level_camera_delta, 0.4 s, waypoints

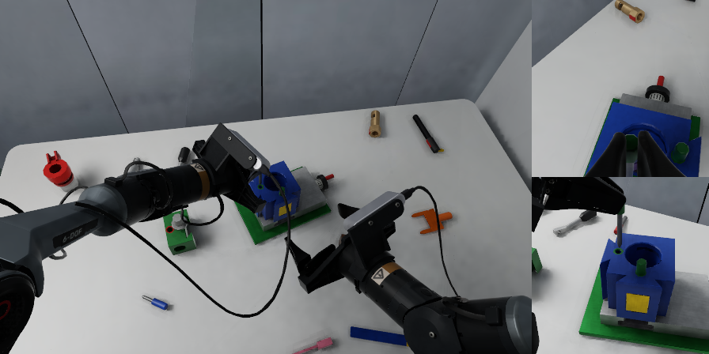R 83 528 255, -50 42 76, 83 -1 56, 99. L -17 534 377, 63 52 57, 66 2 -75, 9. Camera 710, 0 83 55, 100 0 0

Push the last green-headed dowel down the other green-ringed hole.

R500500500500500500501 L500502498499500499491
